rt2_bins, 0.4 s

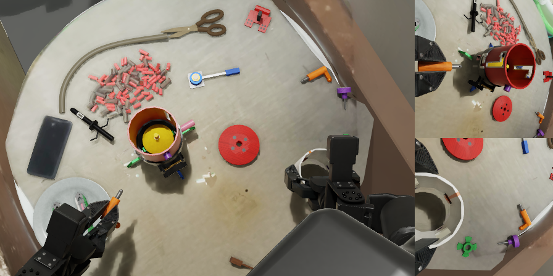R 147 -248 90, 38 -30 -88, -62 -79 0, 92. L 335 144 154, 26 -59 -77, -92 -40 0, 16. Camera 182 20 1005, 17 -13 -98, -61 -79 0

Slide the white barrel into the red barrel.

0 154 164 142 134 125 167 134 128 128 128 128 128 128 255
